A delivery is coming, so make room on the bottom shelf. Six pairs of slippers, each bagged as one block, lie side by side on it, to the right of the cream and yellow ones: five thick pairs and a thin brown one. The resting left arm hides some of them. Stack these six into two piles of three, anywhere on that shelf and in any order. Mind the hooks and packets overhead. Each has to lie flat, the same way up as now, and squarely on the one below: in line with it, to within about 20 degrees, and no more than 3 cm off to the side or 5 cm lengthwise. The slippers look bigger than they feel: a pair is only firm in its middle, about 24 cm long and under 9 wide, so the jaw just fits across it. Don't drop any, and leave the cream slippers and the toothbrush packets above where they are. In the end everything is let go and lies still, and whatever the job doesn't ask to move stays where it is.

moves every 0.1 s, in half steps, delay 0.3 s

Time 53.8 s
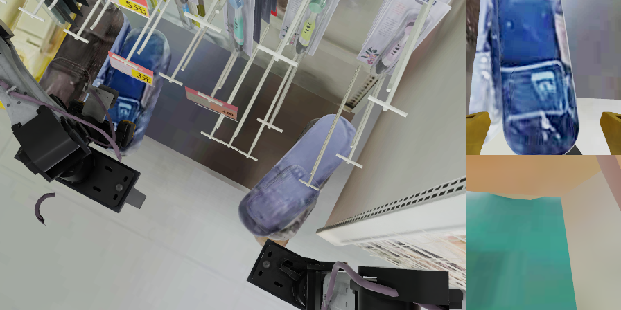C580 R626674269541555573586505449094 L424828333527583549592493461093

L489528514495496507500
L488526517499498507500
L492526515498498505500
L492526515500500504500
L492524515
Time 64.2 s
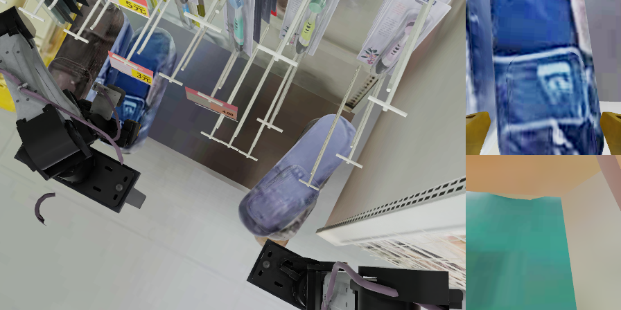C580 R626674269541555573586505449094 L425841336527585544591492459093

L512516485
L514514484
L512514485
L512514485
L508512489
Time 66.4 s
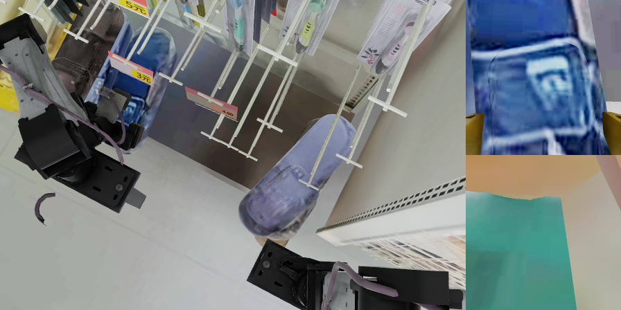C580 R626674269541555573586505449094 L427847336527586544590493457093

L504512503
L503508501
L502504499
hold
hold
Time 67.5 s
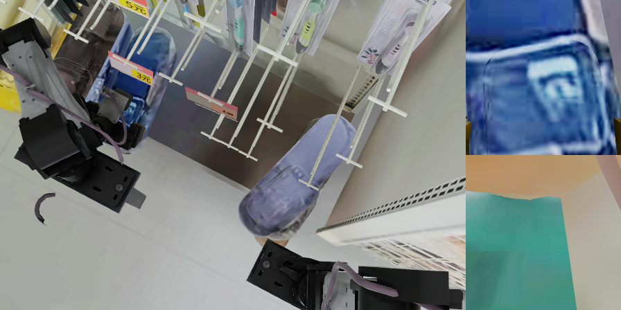C580 R626674269541555573586505449094 L427851337527585545589495456093

L501510502497500499473
L501504502499500498473
L498502501500498500482
L498502501500498500485
L498502501500498500487
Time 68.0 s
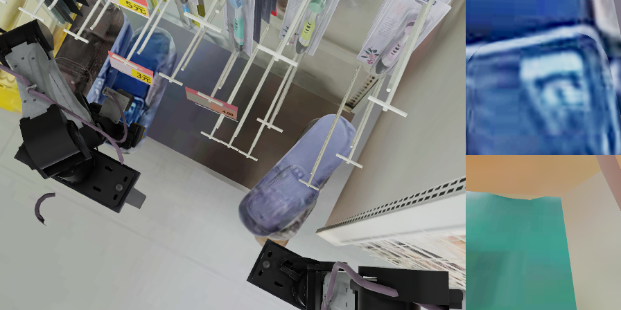C580 R626674269541555573586505449094 L427854337528586543589493455084

L498502501500498500487
L498502501500498500487
L493496508503506501490
L486490516504514504490
L484488513506520504490
L482486509506520504490
L483488502506520504490
L487488500506520504490
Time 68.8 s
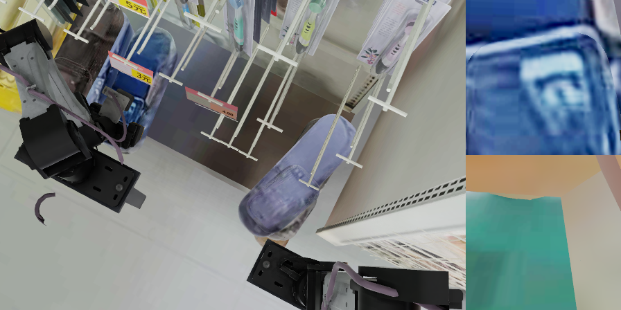C580 R626674269541555573586505449094 L427854337529586542588493453080

L488488499506520504490
L488488499506520504490
L487488497505520502490
L486490498505520502490
L480490505508516503490
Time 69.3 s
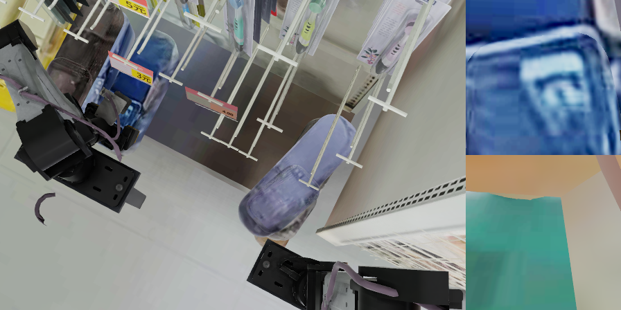C580 R626674269541555573586505449094 L424854336532586539584493446080

L476492510509512504490
L479492513509508504515
L481490516507504505515
L483490515506504504511
L485490514506502504500
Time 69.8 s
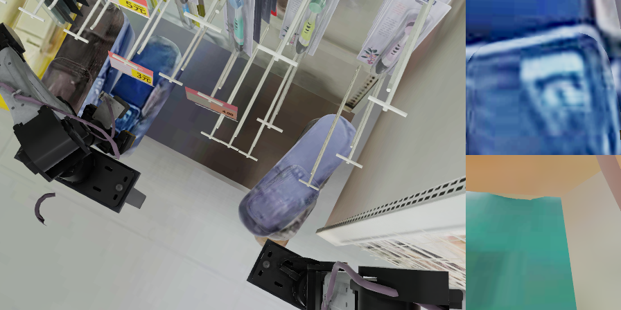C580 R626674269541555573586505449094 L423854334536586537579493440082

L483490515506502504500
L485490514505502502500
L492496511503494505500
L498500505501488506500
L503504501497486504500
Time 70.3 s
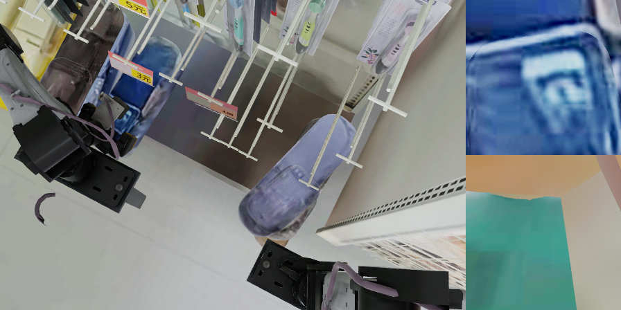C580 R626674269541555573586505449094 L422854333536586536579493439093

L513508491494486501500
L521508487493486499500
L521508485491484500500
L521508485489484501500
L525508478488488499500
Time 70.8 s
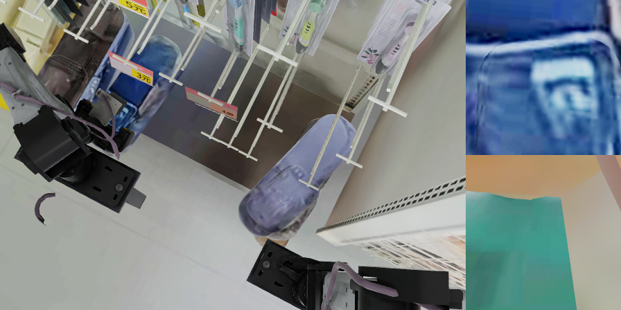C580 R626674269541555573586505449094 L420854337529586542582500443093

L528508472489492496500
L531508469489494496500
L529508465489496496500
L527508464488498495500
L520506465489496496500
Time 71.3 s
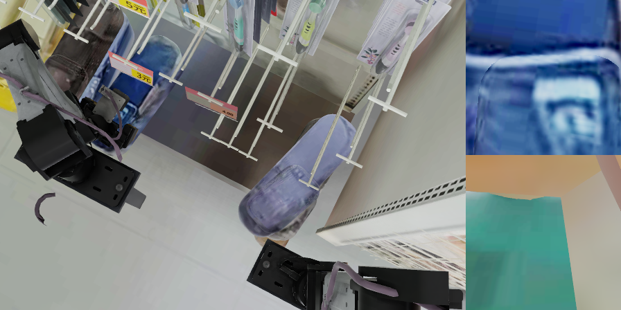C580 R626674269541555573586505449094 L421854339524587543585502447093

L520506465491498496500
L520506465491498496500
L521506467491498496500
L519504470493500495500
L512502480494500496500
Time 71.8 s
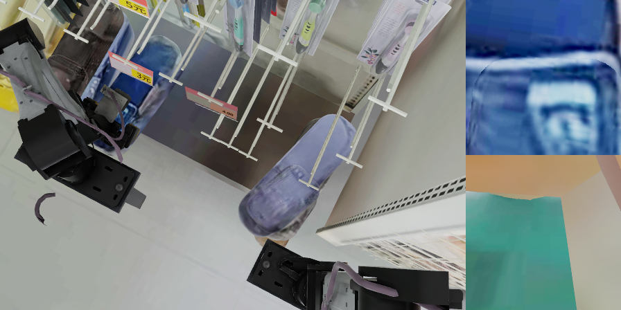C580 R626674269541555573586505449094 L422854338524587542586501448093

L508502489
L505502493
L504502494
L504500496
hold
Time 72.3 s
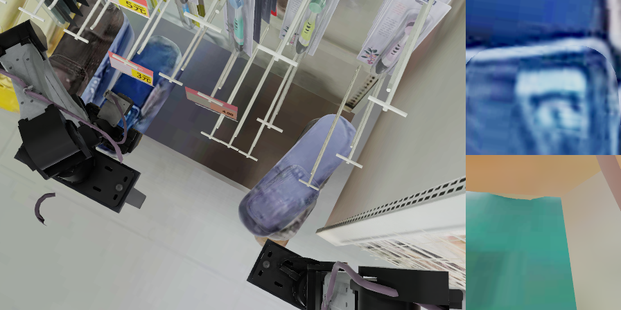C580 R626674269541555573586505449094 L424855335525588540586499449093

hold
hold
hold
L500500504502500504500
L497500508503502505500
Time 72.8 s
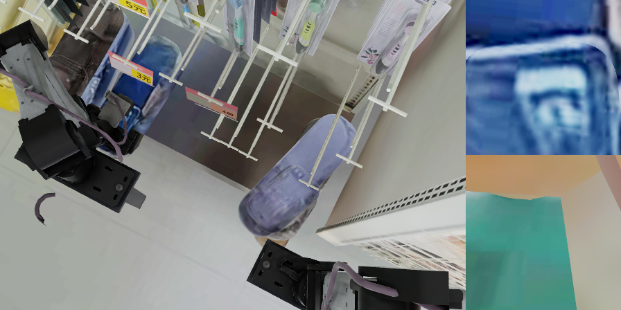C580 R626674269541555573586505449094 L425855334526589539586498449093

L496500511504502504500
L494498514505500506500
L494498514504500504473
L495498512504500504473
L492498511504498503483
L493498508504498503486
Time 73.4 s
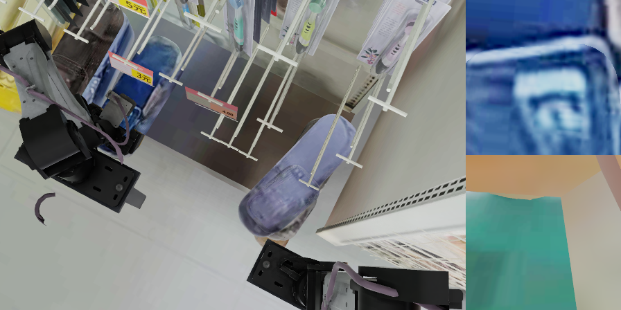C580 R626674269541555573586505449094 L425855335525589539585500447089

L492498511504498503487
L492498511504498503488
L492498511504498503488
L489466541516504501490
L487434572529510499490
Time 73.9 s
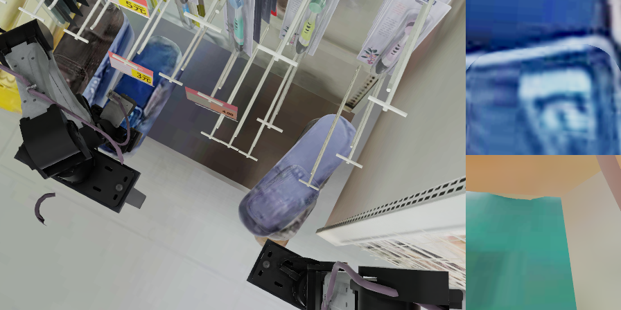C580 R626674269541555573586505449094 L425855335524589539585500447079

L494420555528510493490
L499416538529510486490
L509420509520510481490
L521422485514514479490
L519416488512518480490
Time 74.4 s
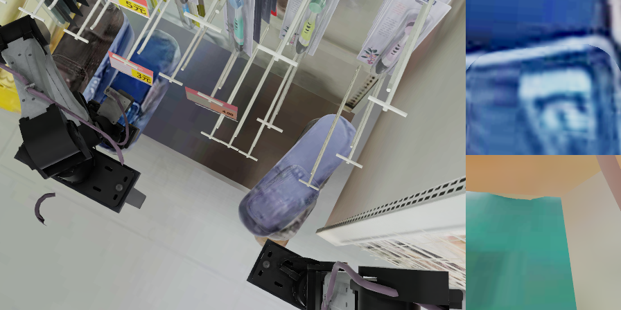C580 R626674269541555573586505449094 L424848337523587544585504447079

L511410499514518479490
L498406514518518482490
L490406525520516483490
L485410528521514485490
L481412530522512486490
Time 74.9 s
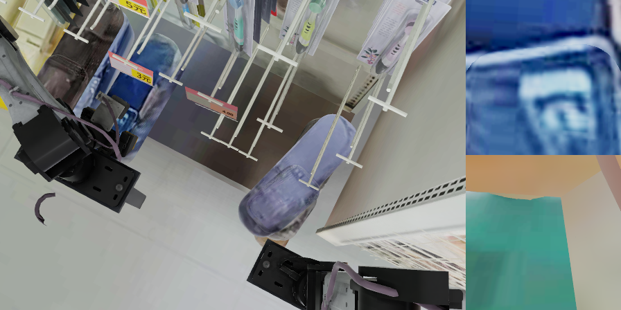C580 R626674269541555573586505449094 L426835328533586538584491447079

L483416529523510488490
L485418528523510488490
L491416522516508483490
L496410518512506480490
L475402531514500488490
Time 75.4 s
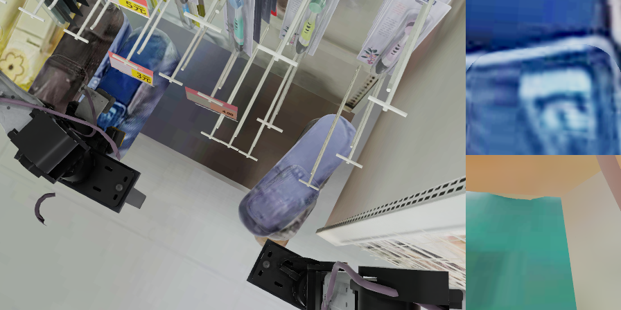C580 R626674269541555573586505449094 L423822328541584536581484444079

L454396541515494499490
L447410545517494507490
L450426539515494512490
L474454524512496505490
L493470513508496498490
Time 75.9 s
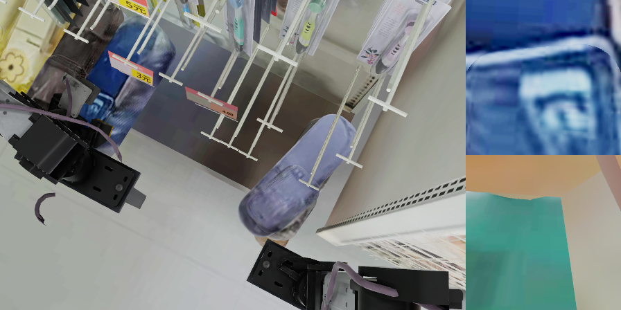C580 R626674269541555573586505449094 L419806328546583532580477444079

L501480511508498494490
L500480513511498495490
L497480517512498494490
L497480520513496495490
L497482520513498495490
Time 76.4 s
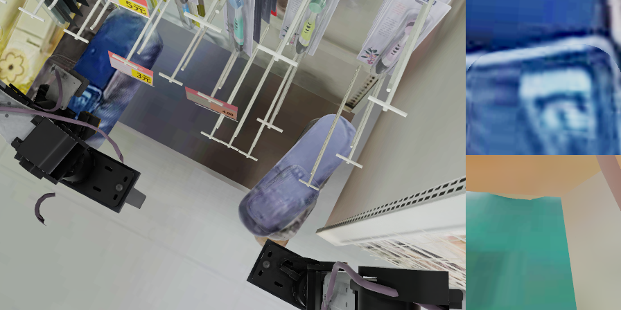C580 R626674269541555573586505449094 L414801330541585533581483445079

L500484518512498496490
L502490513509500495490
L503494505
hold
hold
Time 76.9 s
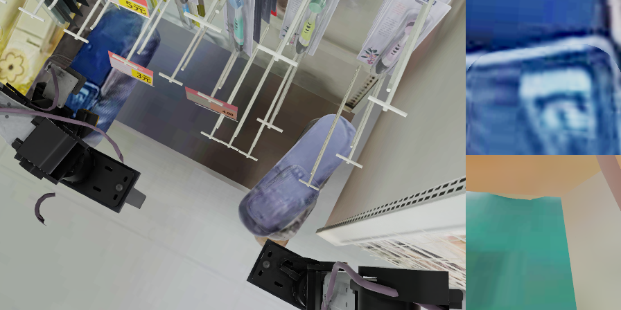C580 R626674269541555573586505449094 L414799332541583537582483445079

hold
hold
hold
hold
L496502502
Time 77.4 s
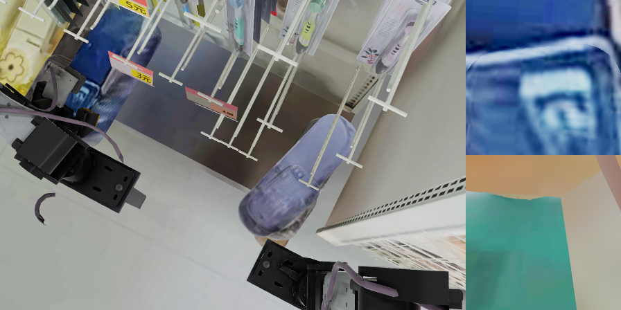C580 R626674269541555573586505449094 L414798332543582538582483445079

L496502502
L471498519498490510490
L446492536500482518490
L449492532497482517490
L447492533496480515490
L446496536494478514490
L444496540496478518490
L437506548496476518490
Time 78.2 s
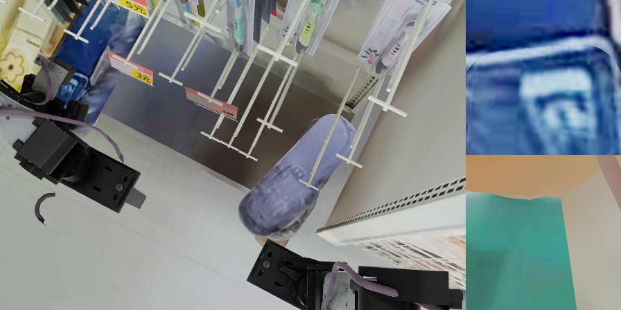C580 R626674269541555573586505449094 L407797337534584543586491450079

L431518555496476518490
L448518540496480513490
L467532528494486510490
L489548514491492505490
L502558504489496501490
